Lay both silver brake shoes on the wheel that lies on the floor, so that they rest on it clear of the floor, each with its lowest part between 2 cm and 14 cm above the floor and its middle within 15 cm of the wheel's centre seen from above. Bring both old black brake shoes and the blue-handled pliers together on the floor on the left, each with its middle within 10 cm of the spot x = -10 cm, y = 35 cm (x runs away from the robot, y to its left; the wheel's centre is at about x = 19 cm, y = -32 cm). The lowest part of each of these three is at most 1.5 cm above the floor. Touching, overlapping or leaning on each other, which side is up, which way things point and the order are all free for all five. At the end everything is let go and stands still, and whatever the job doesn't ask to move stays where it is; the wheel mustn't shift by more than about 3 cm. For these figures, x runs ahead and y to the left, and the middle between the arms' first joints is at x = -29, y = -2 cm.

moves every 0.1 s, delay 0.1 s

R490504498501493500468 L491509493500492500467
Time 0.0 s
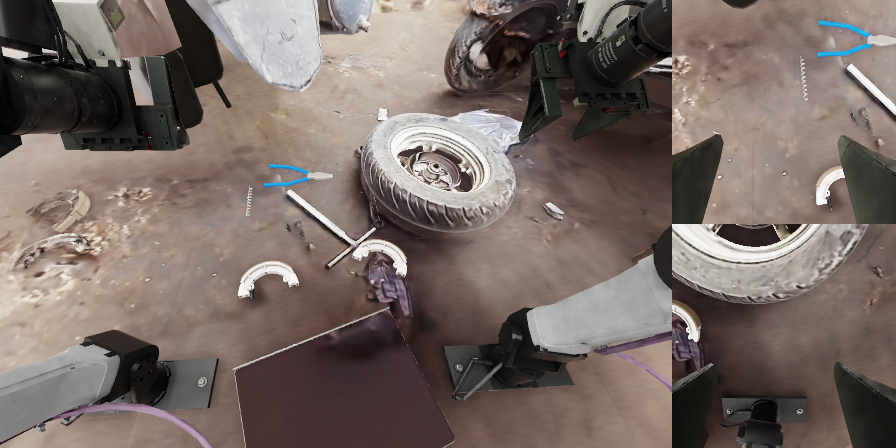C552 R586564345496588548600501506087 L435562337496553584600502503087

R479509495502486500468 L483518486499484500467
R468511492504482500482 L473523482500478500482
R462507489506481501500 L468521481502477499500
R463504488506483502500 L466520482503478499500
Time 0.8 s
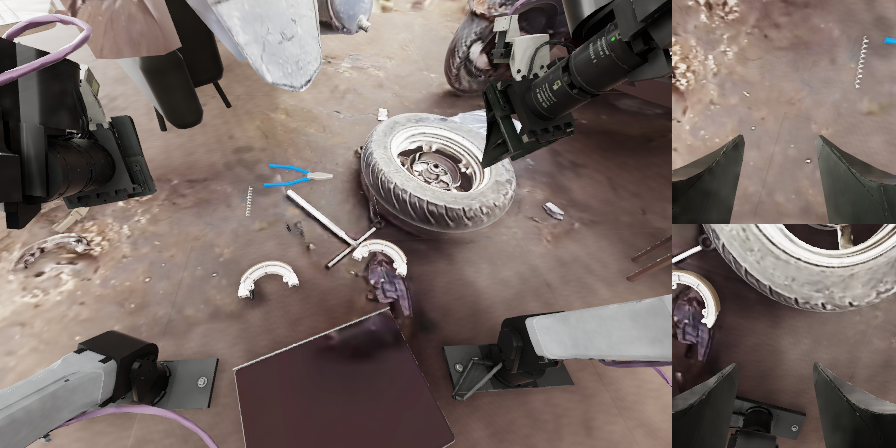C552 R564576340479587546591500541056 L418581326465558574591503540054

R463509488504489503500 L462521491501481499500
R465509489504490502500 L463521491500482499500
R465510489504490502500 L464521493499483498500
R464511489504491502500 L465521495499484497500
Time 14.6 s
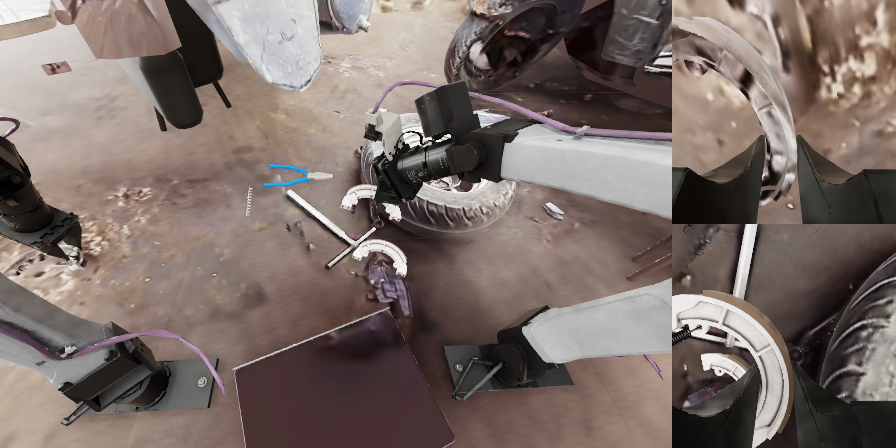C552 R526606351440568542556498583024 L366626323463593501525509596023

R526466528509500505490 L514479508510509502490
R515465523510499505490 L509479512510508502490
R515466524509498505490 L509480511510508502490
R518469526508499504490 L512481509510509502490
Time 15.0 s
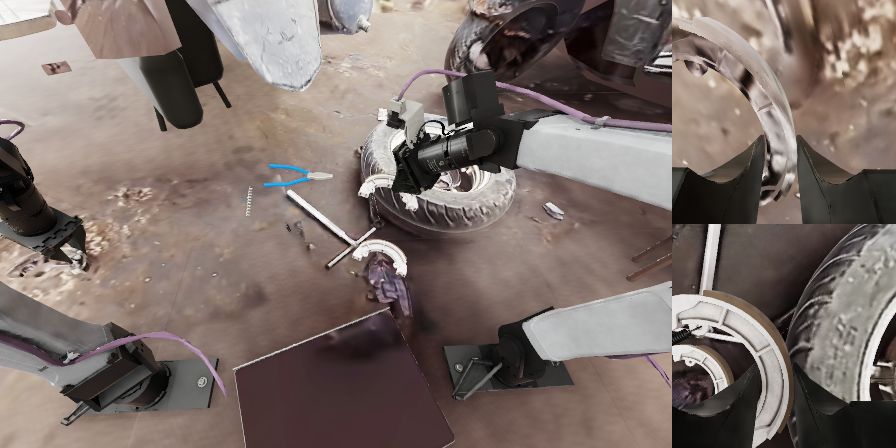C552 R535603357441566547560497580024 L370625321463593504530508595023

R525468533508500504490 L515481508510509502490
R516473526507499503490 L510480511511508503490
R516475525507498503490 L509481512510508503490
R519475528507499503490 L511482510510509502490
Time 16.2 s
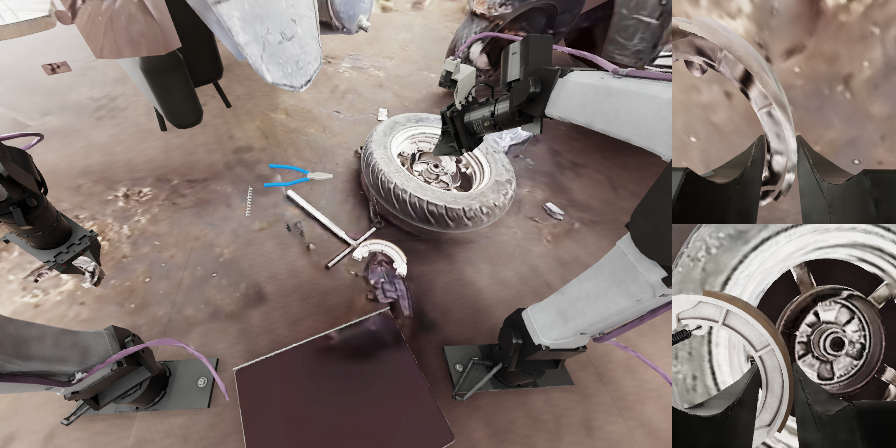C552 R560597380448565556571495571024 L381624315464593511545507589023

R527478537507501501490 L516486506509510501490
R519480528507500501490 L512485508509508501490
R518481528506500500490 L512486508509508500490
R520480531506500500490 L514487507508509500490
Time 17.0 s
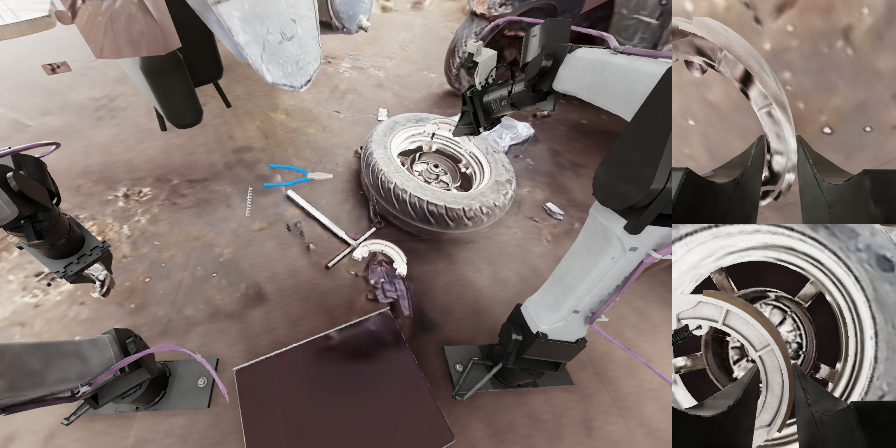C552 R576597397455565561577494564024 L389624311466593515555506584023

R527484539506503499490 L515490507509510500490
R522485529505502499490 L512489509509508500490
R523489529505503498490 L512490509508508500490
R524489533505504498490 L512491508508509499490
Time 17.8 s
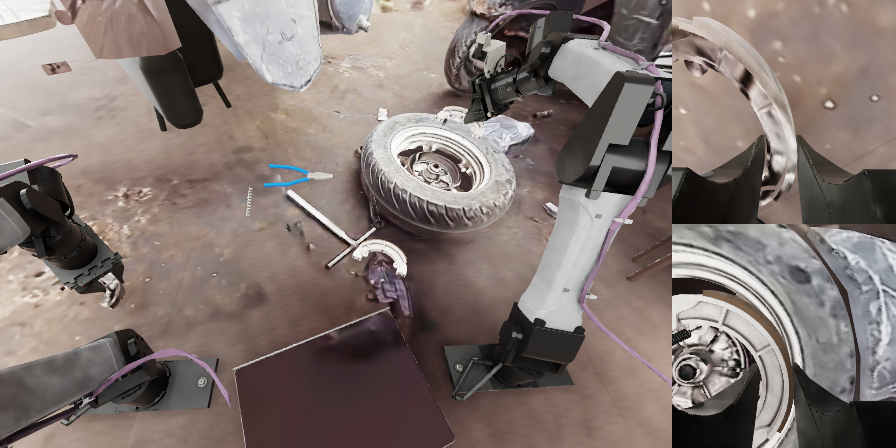C552 R589600416463567564582492556024 L395626307468593519563506577023

R519504529503507498490 L508496512509509500490
R518503526503506498490 L506493514509509499490
R514502519504504499490 L504498516509507499490
R510500513505503499490 L502501518510506500490
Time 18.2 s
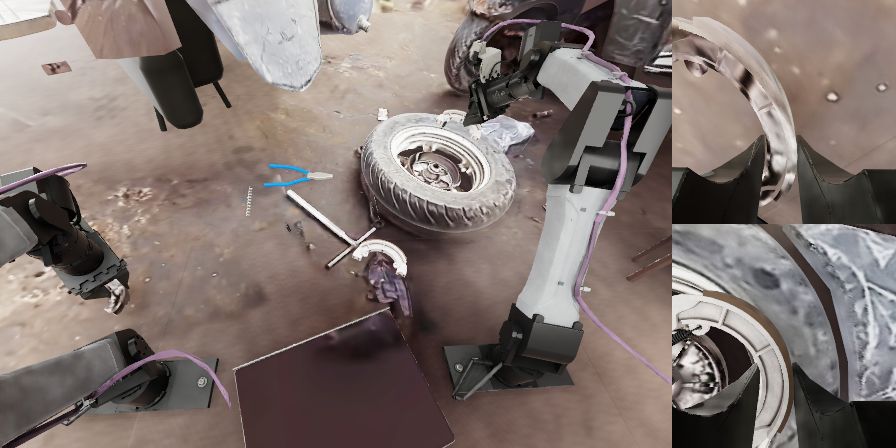C552 R593607422468569565585491552024 L396629307469593521567506574023

R507499511505502500490 L502504516509504499490
R504504506503501500490 L503504515507504499490
R503508503 L502502515507504499490
R503506503 L502499516507503499490
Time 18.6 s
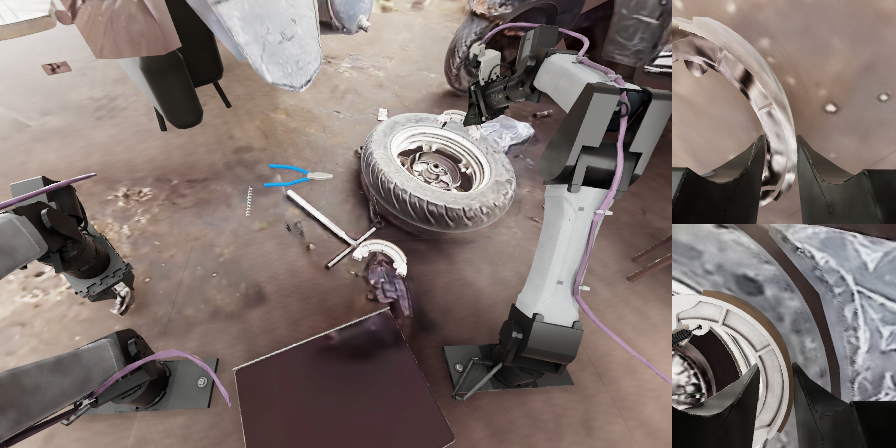C552 R594608424469567567586488550024 L396633307469593522568505573023

R503504503 L501498516508503499490
R503504504 L501498516508503499490
R502506504 L502499515508503499490
R502504504 L502498515507503499490
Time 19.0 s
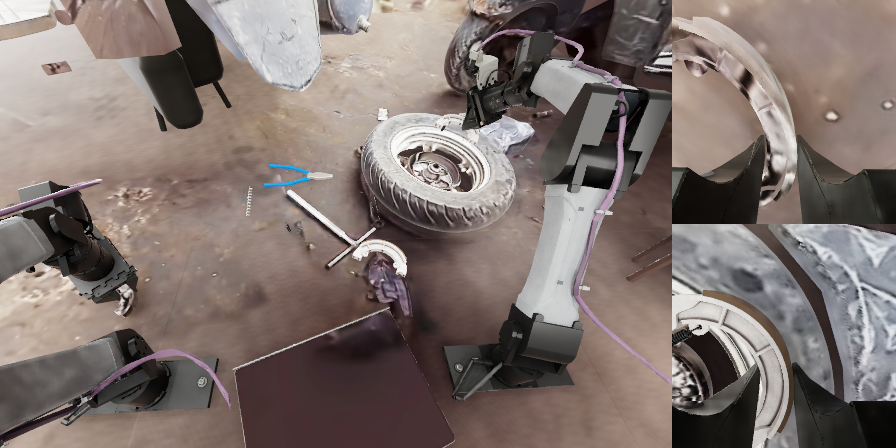C552 R594610424470567568586488550024 L396636308469593522568505573023

R502503503 L502495515507503499490
R502502502 L501492516508503499490
R502500503 L501491516508503499490
R502499504 L501490516508503499490
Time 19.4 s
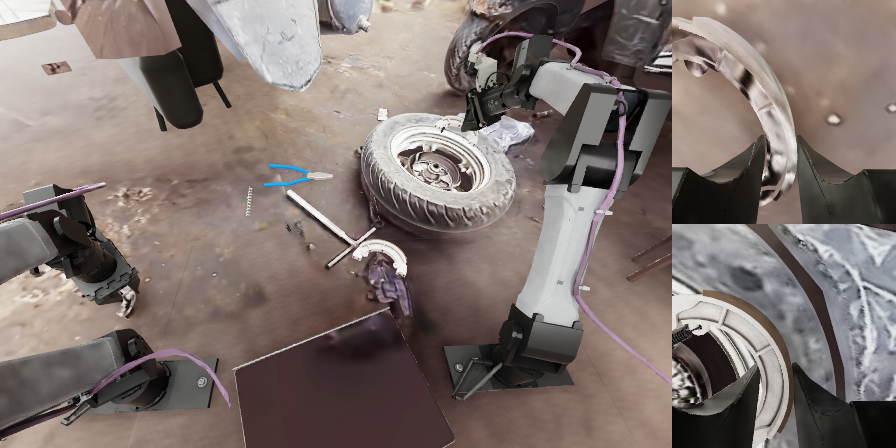C552 R594611424470567568586488550024 L396637307469593522568505573023

R502499504 L501490516508503499490
R502499503 L501490516508503499490
R502498502 L501491514507503500490
R502497502 L500491511506502500490
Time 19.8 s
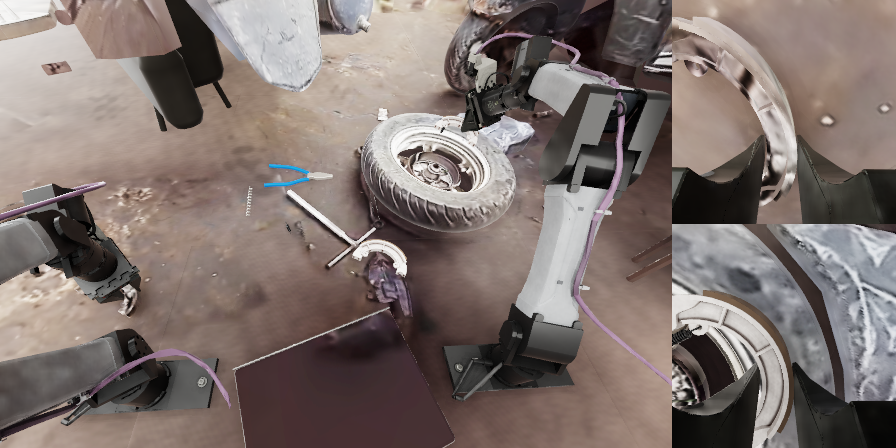C552 R595612425470567568586488550024 L397637309471593524569502572023

R501497501 L499492509505502501490
R500497502 L498493507503501501490
R500497501 L498495505
R499497501 L498496504
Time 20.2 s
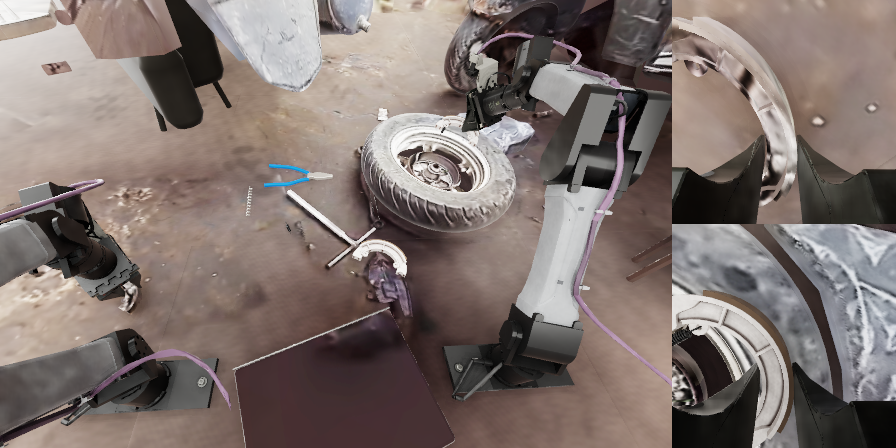C552 R595612425470567568586488550024 L397635310471592528570501572023

R499497501 L498497503
R499497501 L499498502
R499497501 L499498501
R499497501
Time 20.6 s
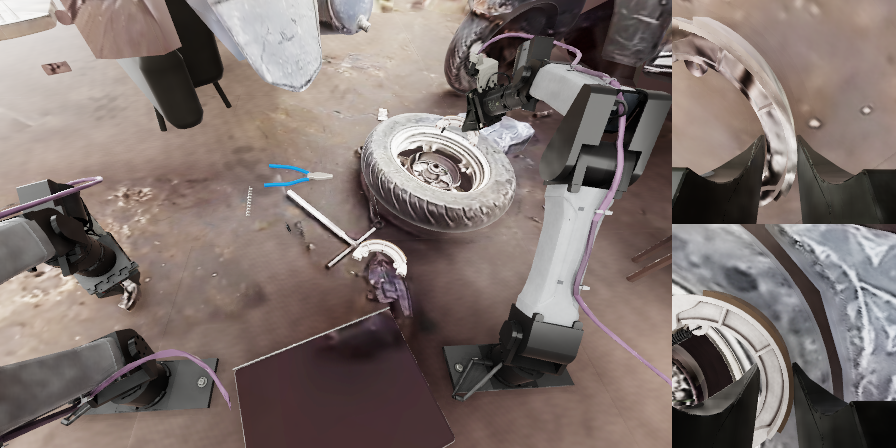C552 R595612425469566568586488550024 L396635311471591529570500571023

R500497501
R500497501
R500497501
R500498501
hold
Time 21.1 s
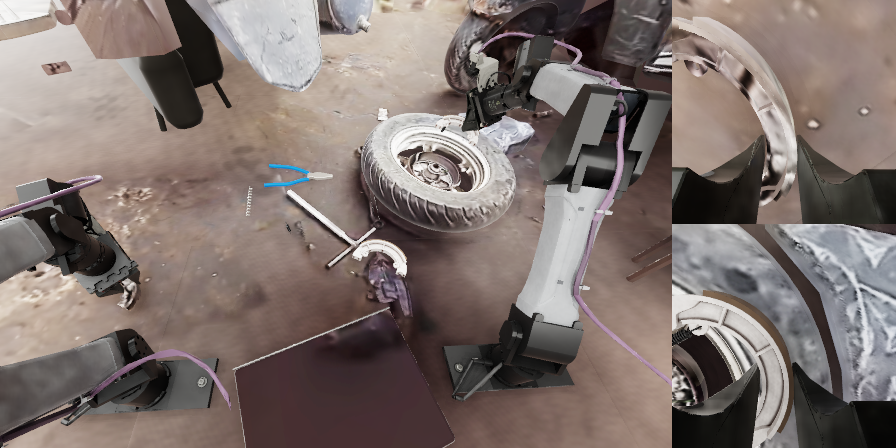C552 R595611425469566569586488550024 L396634311471591529570500571023

hold
hold
R500500500500500500529 L500501499500500500523
R500500500500500500529 L500501500500500500523
R500500500500500500524 L500501499500500500519
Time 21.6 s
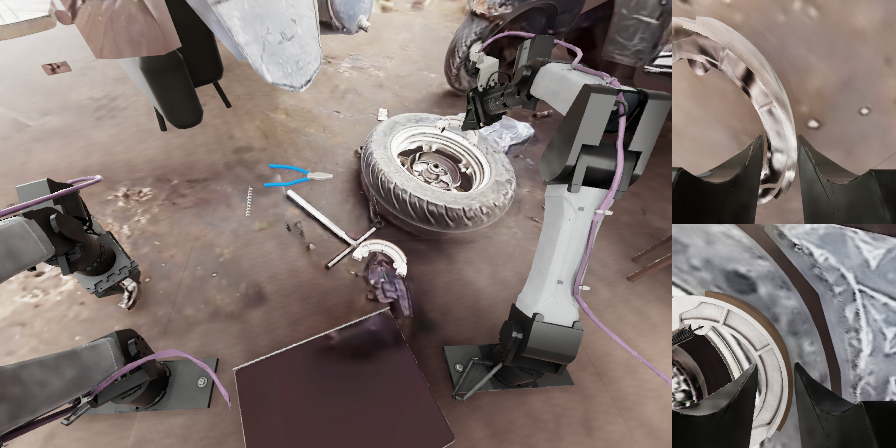C552 R595610425469565569586488550051 L396634311471591529570500571044

R500503499
R500503499
R500503499
R500503499
R502484497 L499481501
R504464495 L498461503
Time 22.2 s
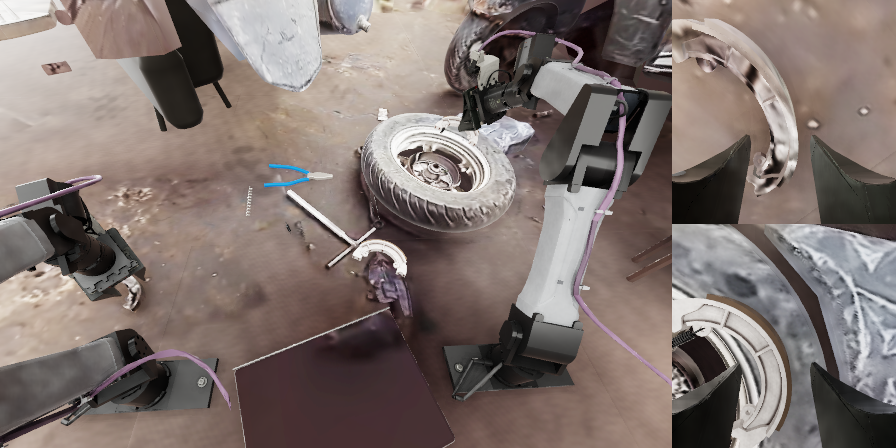C552 R595610425469566568586489550051 L397634310471592527570501571045

R498463485499500500500 L488457511502502501500
R492474475500499499500 L479466516504505503500
R485487461496499500500 L477479511502507502500
R487485468 L486492504499506500500
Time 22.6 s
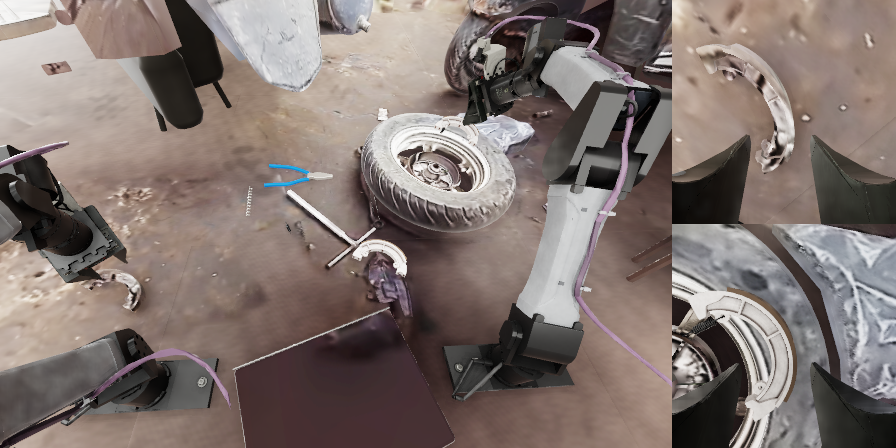C552 R594605418468569565586492551051 L391620315469589532571500570045

R485481469 L484495505498507499500
R481484465500499498500 L479495508498507499500
R476489456 L473494510499508500500
R480489468 L481496507499507500500
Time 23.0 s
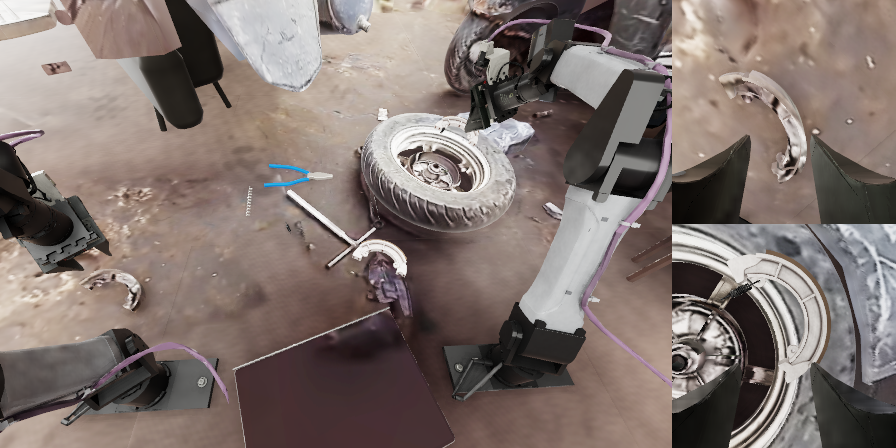C552 R589601407468570564585492552051 L383617318470589533575501566045

R480490467499499499500 L480497509500507500500
R481493463 L476496511501507500500
R477495456497500499500 L470496513501507500500
R481493467 L479498510500506499500
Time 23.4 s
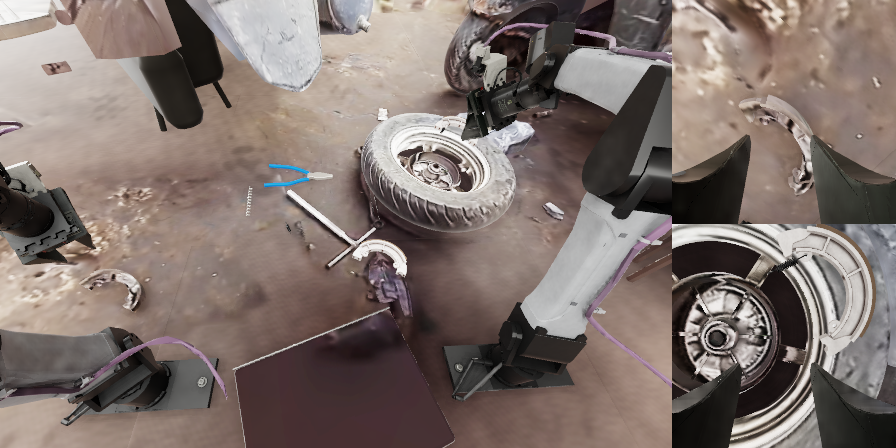C552 R585601398467571562585494552051 L376615320471589535578501563045

R481493468 L479499510500507499500
R481498462498500498500 L475499511501507500500
R478500455497500498500 L470498512501507500500
R483497467 L479500510501506500500
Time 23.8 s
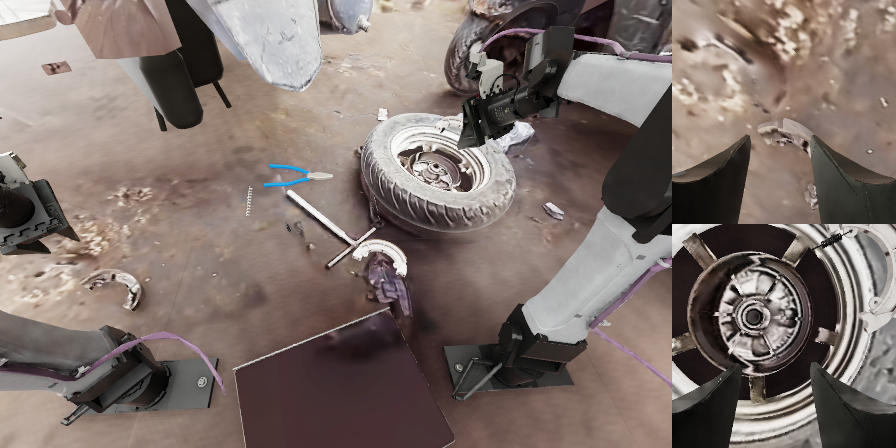C552 R579600388466572560584494553051 L368613324472588538581501559045

R483497466499501498500 L478500511501506500500
R482501462498501498500 L475500512501506499500
R479503455497500498500 L469500513501506499500
R485500467 L478503509500505499500
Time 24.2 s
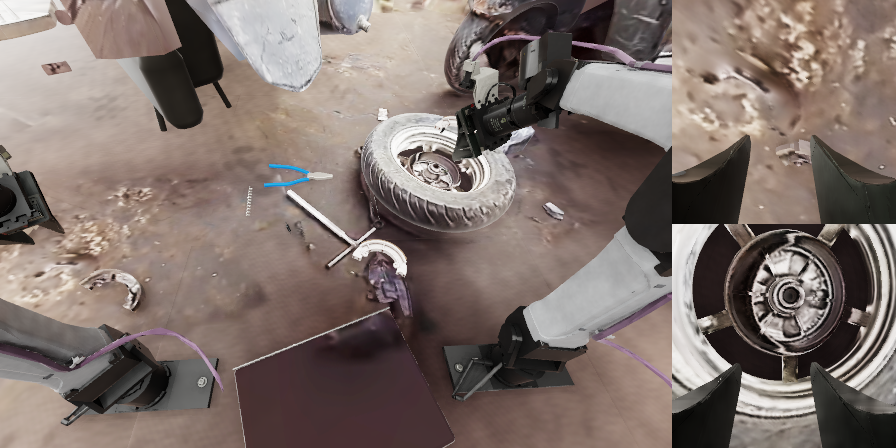C552 R572600376466573559584495554051 L359611328472587541584501555045

R485501467498501499500 L480503508500506499500
R483506461496501498500 L477503510500506499500
R479507454496501498500 L470502511501507499500
R486504464497501498500 L479505507500505498500
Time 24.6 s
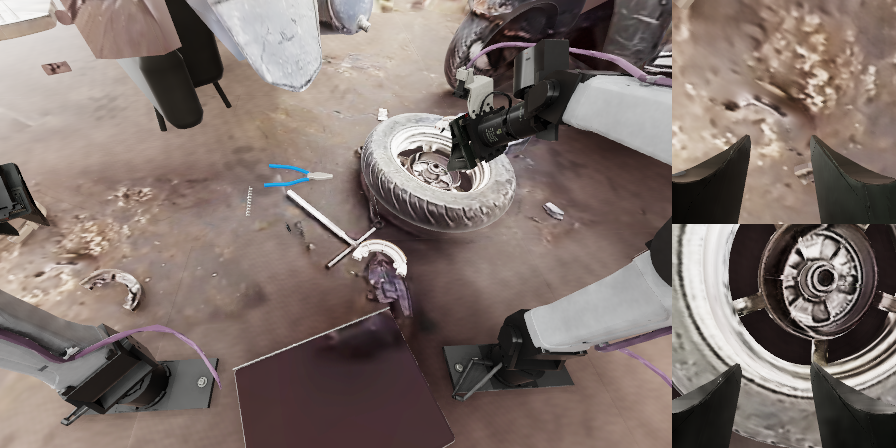C552 R567600368466574558583495555051 L351610331473586543586502551045

R487506464497502498500 L480505508500506498500
R486510460495502498500 L477505510500506498500
R482512453494501498500 L470505512501507498500
R488508465496501498500 L479507507501505498500
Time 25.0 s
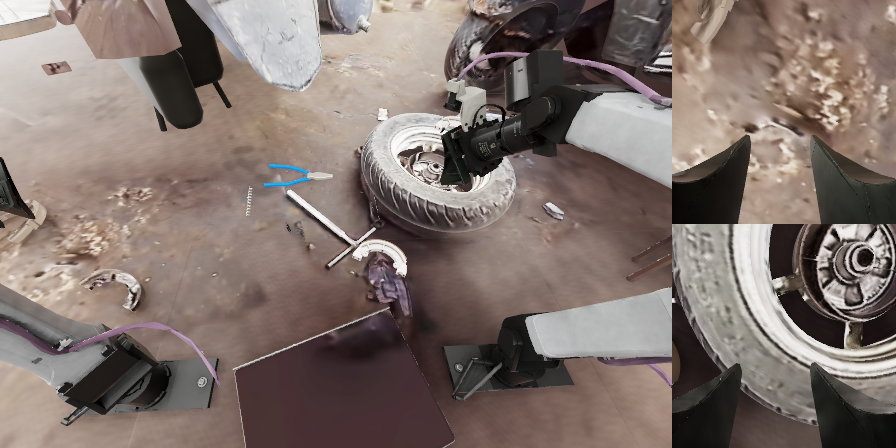C552 R561600357466576556583496556051 L343609335475586545588502547045

R489509465497502498500 L480508508501506498500
R487513461496502498500 L477506511501506498500
R483515454495502498500 L470507514501507498500
R490512466496502498500 L479509508501505498500
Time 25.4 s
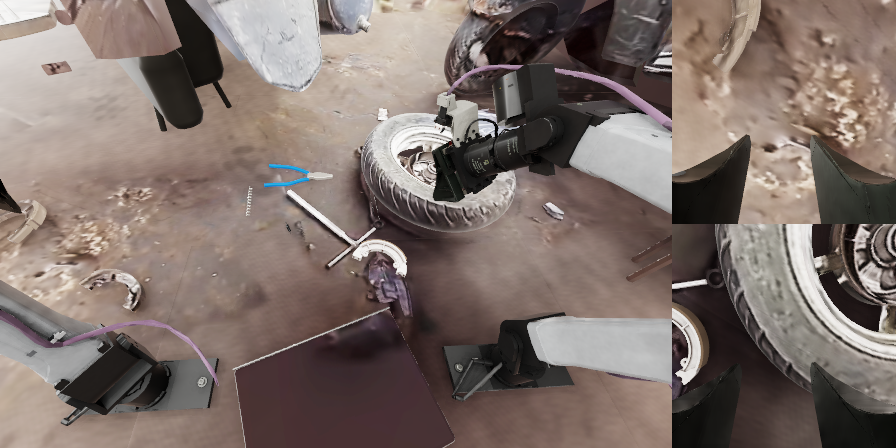C552 R554602346464576554582497558051 L334608339476585547591501542045

R491514467496503498500 L479511508501506498500
R489517463495503497500 L477510510501506498500
R486519459494502497500 L472510513501506498500
R492515468496503497500 L480513509501505497500
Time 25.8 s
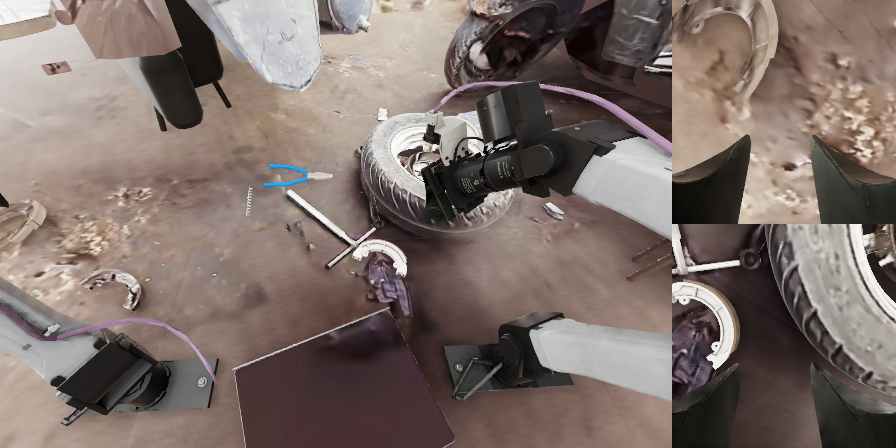C552 R549604337464578551581499559051 L327608342478584549592502539045

R496518475496504497500 L484516508501506498500
R498520479496504497500 L487516507501505498500
R498521481496503497500 L488517507501505497500
R498518485498503497500 L490517505500504497500
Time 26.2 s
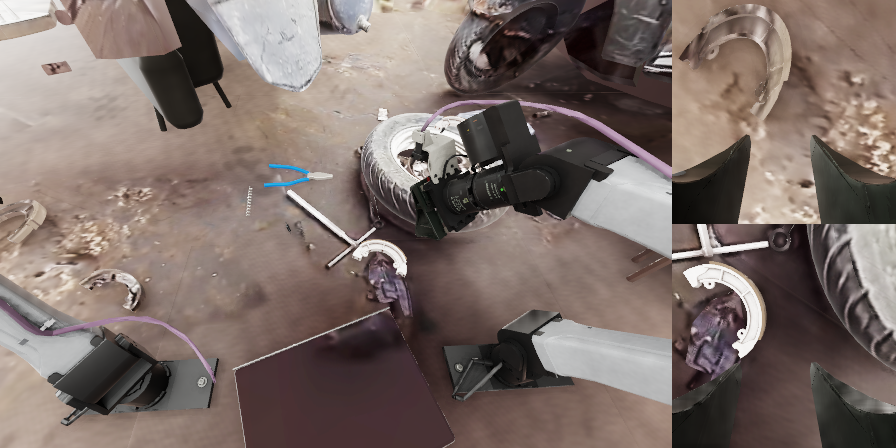C552 R546608331465581548581501558051 L322609345479583552594502534045

R499515488499503497500 L491517504500504497500
R500513489499503497500 L493516503500503497500
R501512490499502497500 L494515502501503497500
R501512491500502498500 L494515502500503496500
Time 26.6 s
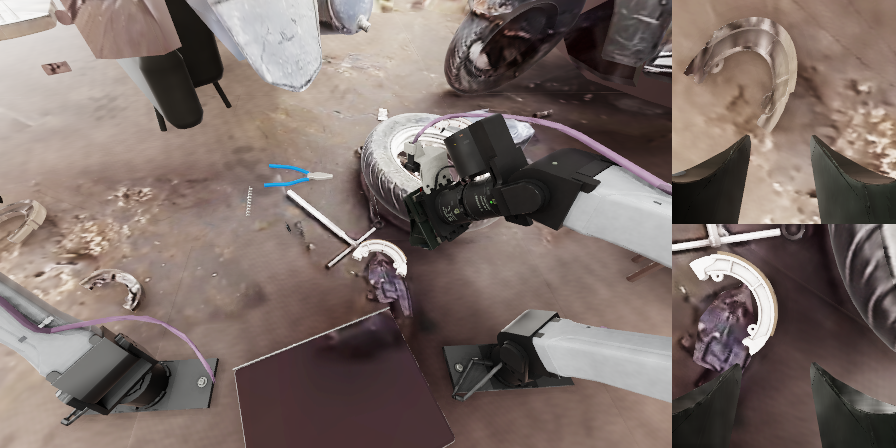C552 R543611329466582547582501558051 L320611347480583553595502532045

R501512491 L494516502500503496500
R502512490499501497500 L494516502500502497500
R503509492500501497500 L497516500500502497500
R505508494 L498514499500501497500
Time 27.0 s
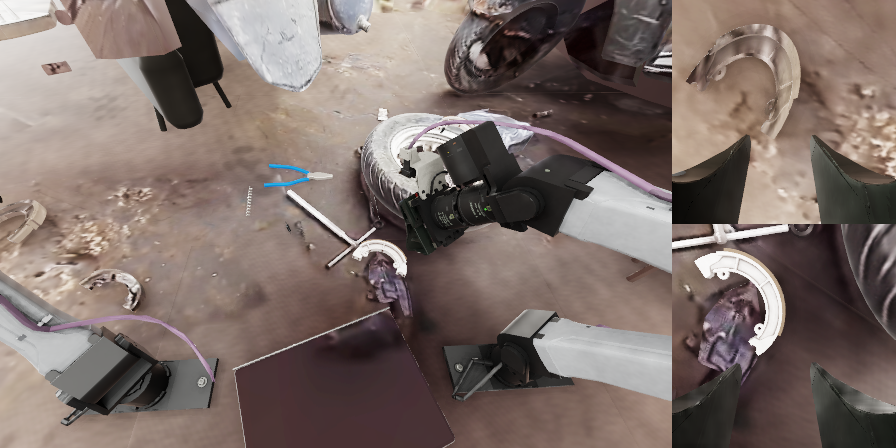C552 R542612327466582546582502558051 L318612348482583553595502530045

R506508494500501497500 L498513499500501497500
R505507495 L498513499500501497500
R505507495 L498513499500500497500
R505507495 L499512499500500497500
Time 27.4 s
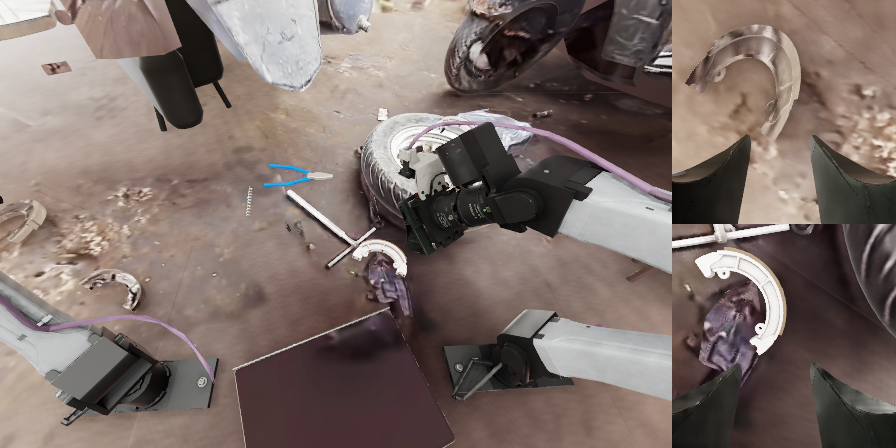C552 R542613327466582546582501557051 L318613348483583553596501530045

R505505496 L499507499
R503502498 L500503500
R502501499
hold
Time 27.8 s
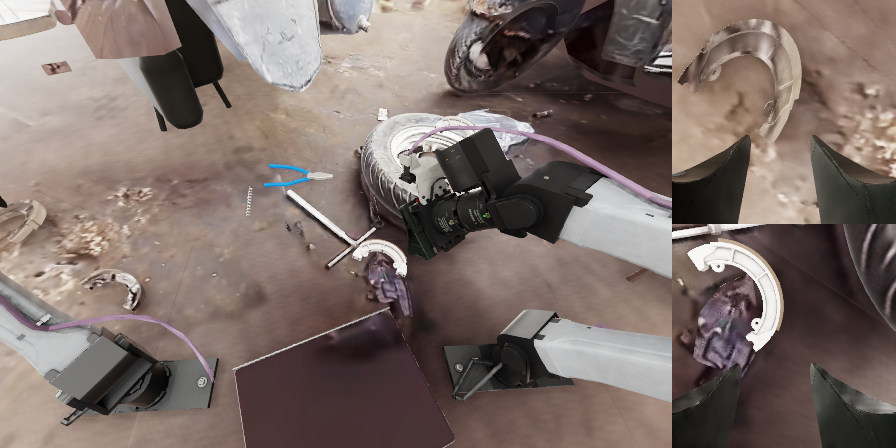C552 R543614326468582547582500557051 L318615347484583553596499530045

hold
hold
hold
R493512504500501500492 L501511506500502500521
R487523509500502500492 L502522513500505500521
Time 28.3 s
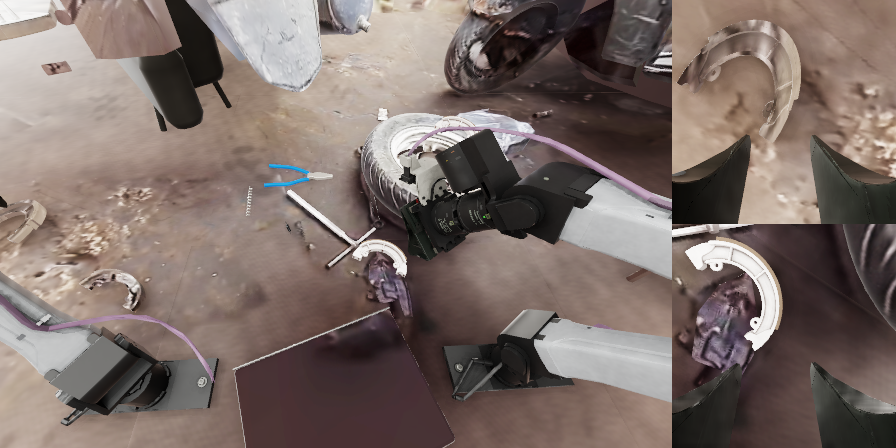C552 R543614327467582548582499557049 L317615348484583554596499529054

R486534510498502499495 L505534515499506499511
R490537507496503498500 L509540513498506498500
R493533505497503498500 L513540512498506497500
R495524503498502499500 L515532510497505496500
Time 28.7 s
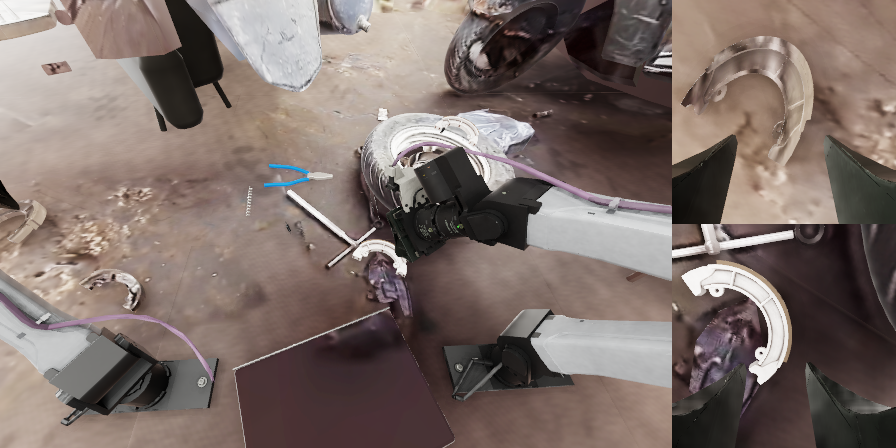C552 R538626330468582548583500556044 L315624351484582556597501525065

R497520504498502498500 L513529508497504496500
R498517505 L509526507498503497500
R498517505 L508524507498502497500
R499515503 L509522506498502497500
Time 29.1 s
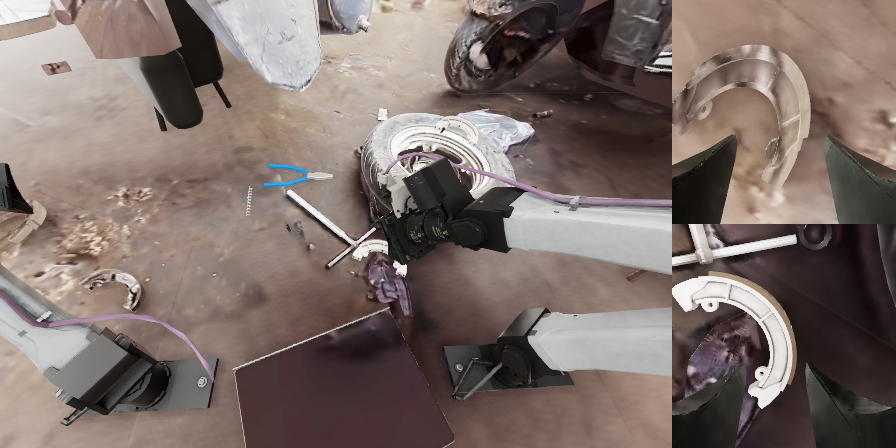C552 R536630332469582548584500555044 L315629353486582555597501524065

R500512502 L510519506498502497500
R500511503 L508516505499502498500
R500511504 L506516505
R501512504 L506517504498501497500
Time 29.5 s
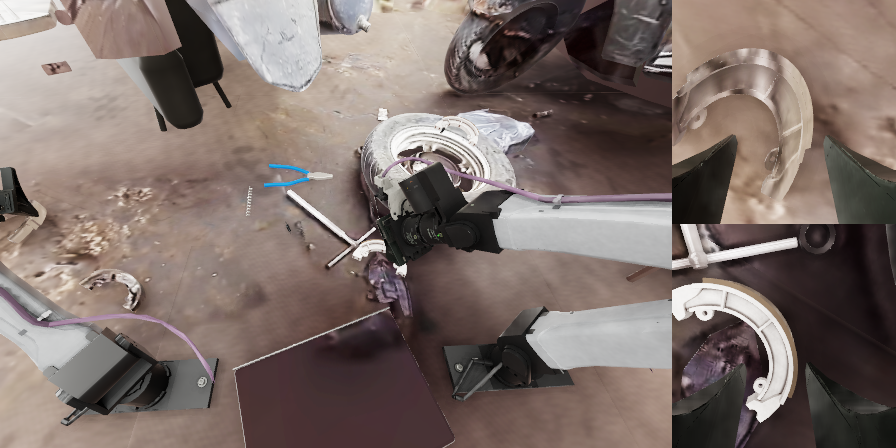C552 R536632333469582548584499555044 L315631354486582556597501524065

R502511503 L506518503498501497500
R502509501 L505512503
R501506501 L504504504
R502505501 L504502504
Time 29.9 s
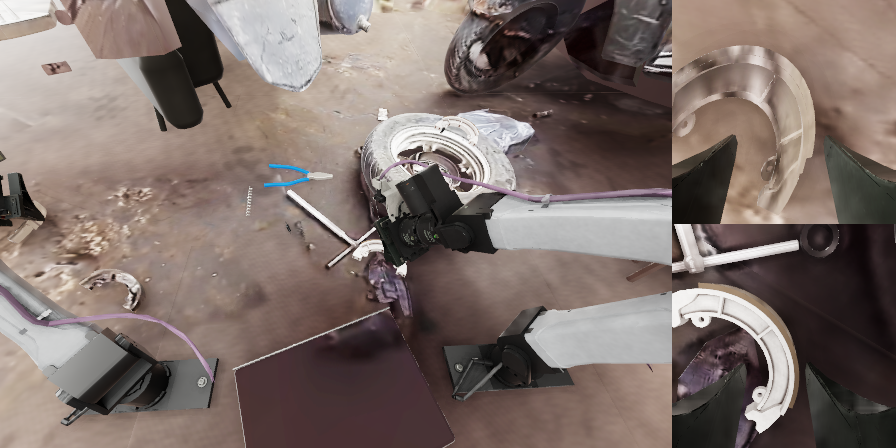C552 R535634333469582548584499555044 L315635353488583554597499524065

R502504501 L504502504
R501504501 L504501504
R501504501 L504502504
R501503501 L504502504
R501502501 L504502503
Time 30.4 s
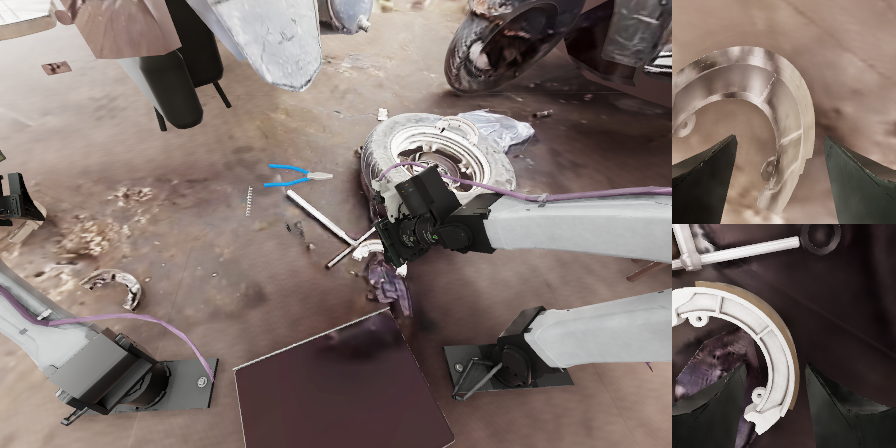C552 R535635333470583547584499555044 L315635354488583555597499523065

L503502502
L502502500
L501502499
L501502499
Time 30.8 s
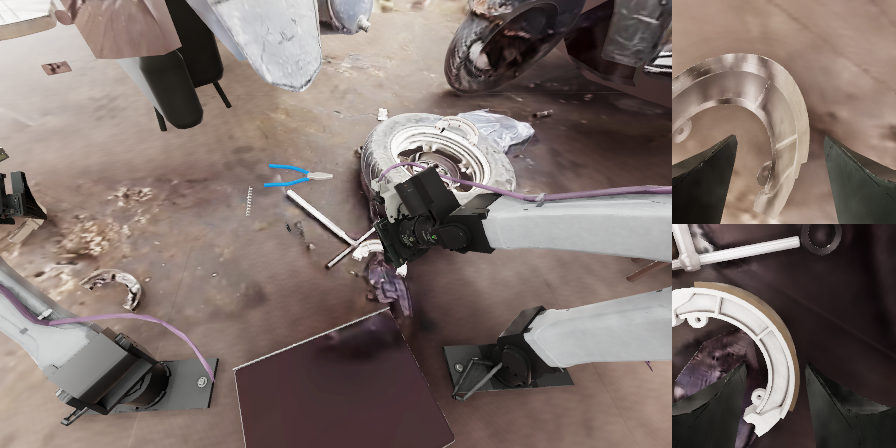C552 R536635333470583547584499555044 L316635355488583555597499523065

L501502499
L501502499
L501502499
L501502499
L501502499
L501502499
L501501499
R500500500500500500460 L501504499500500500460
R500500500500500500460 L501506499500500500460
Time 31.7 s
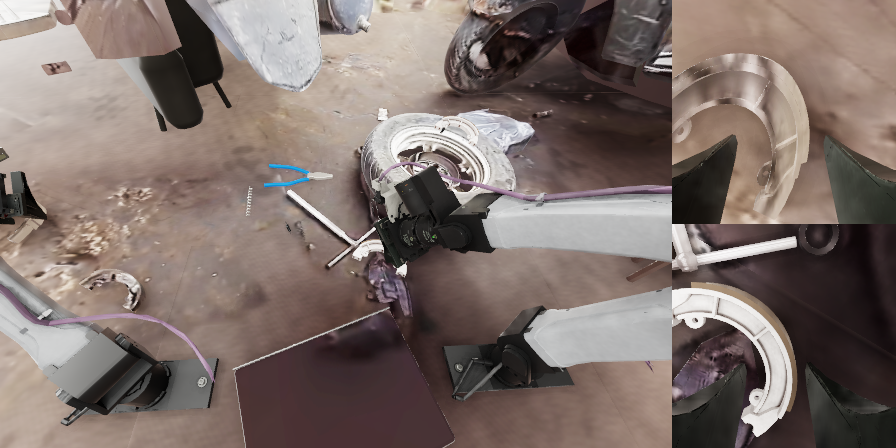C552 R536635333470583548584499554024 L316635355488583555597499523047

R500500500500500501476 L501504499499500499460
R499500499500499501477 L501502499499500499471
R499500499500499501477 L500502499499500500471
R499500499500499500477 L500501499499500500471
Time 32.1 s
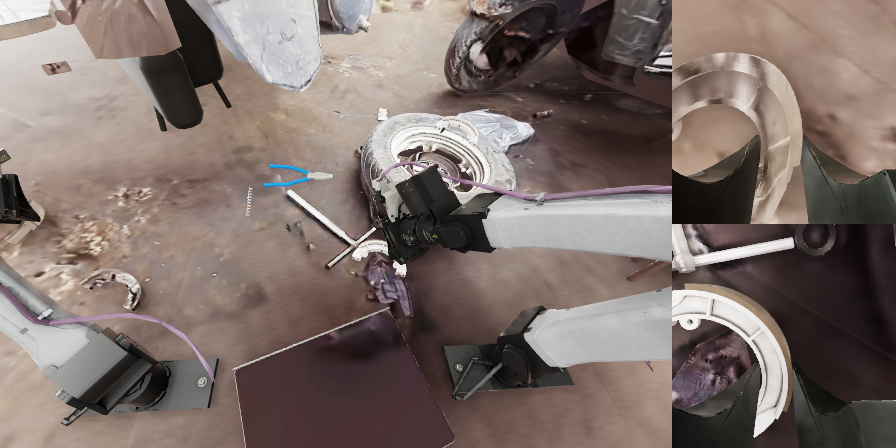C552 R536635334470583548584499555023 L316636355488583555597499522030

L500502499
L500502499
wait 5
R500480499 L500481499
R500460499 L500461499
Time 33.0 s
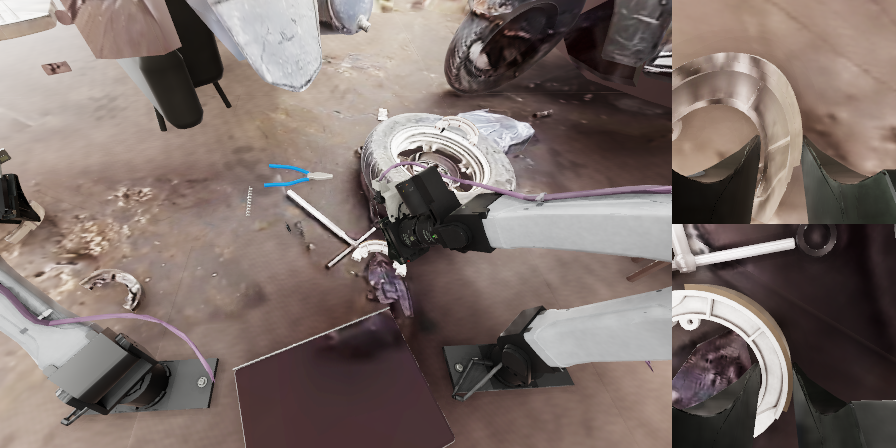C552 R538634331472585545584499555024 L318635353491585552597497522030

R500445505502505501490 L506456499
R495435517507510504490 L509455502505502506490
R495433521510513505490 L518454499506502506490
R504438521509518504490 L527450496507503507490
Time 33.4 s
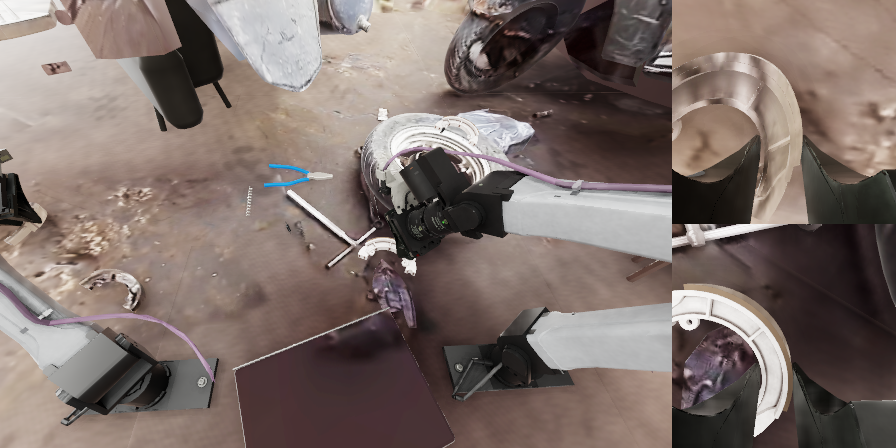C552 R539623331475586543586499551023 L323634351495587549597493522030

R512442521509521502490 L532448496507503508490
R513449521509520502490 L529452497507503507490
R519451524510521501490 L531458496507503507490
R524453524509522501490 L533464494507502507490
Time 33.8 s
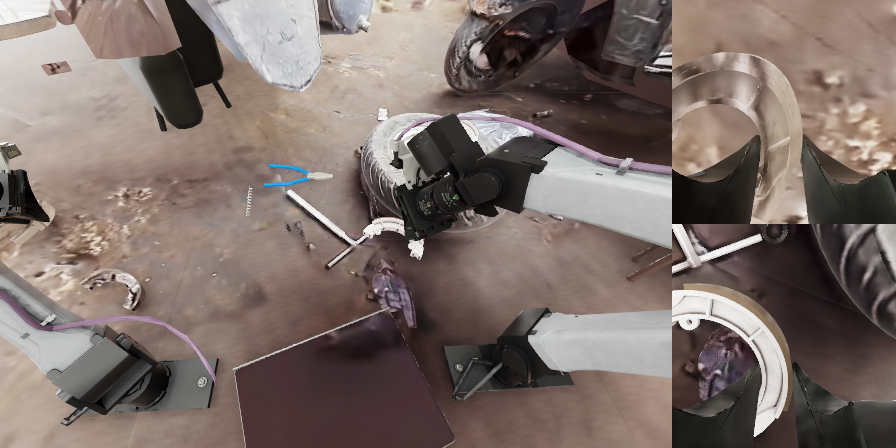C552 R542612333483586548593497538023 L334628348495586550598495518030

R523456523509521501490 L531466493506502505490
R525458525509521500490 L532466494506501506490
R529459525509522500490 L533467493507501506490
R528463524508520499490 L531469493506501505490
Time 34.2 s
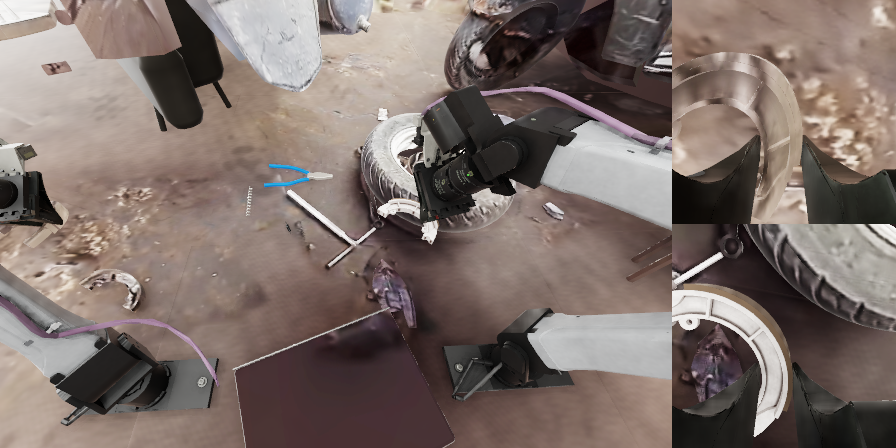C552 R550603338494585552598495520023 L347626344497586550599495514030

R530467524507521498490 L531470494506500505490
R532470525506521498490 L533472493507500505490
R531472525507520498490 L532474493506500505490
R533473526507520497490 L533475493507500505490
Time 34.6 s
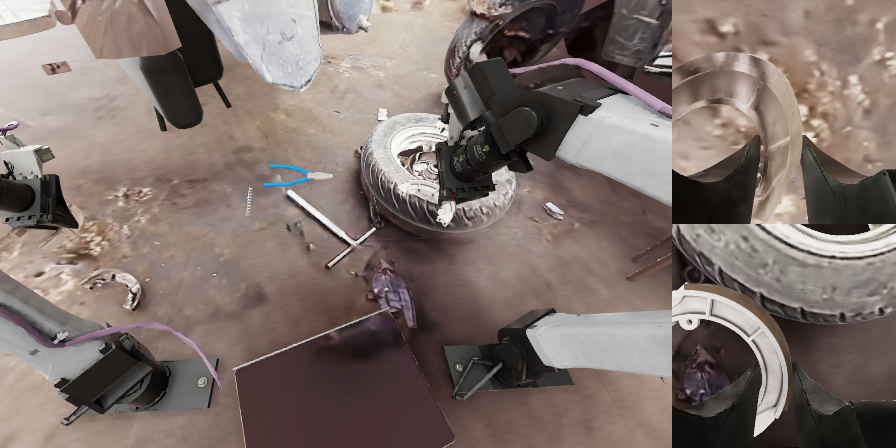C552 R559598343505584554600493501023 L359624341498586550599495512030

R536474526506521497490 L534477493507500505490
R535476524505519497490 L532479492506499504490
R537477525505520496490 L532479493506499504490
R539478527505520496490 L533480493506499504490
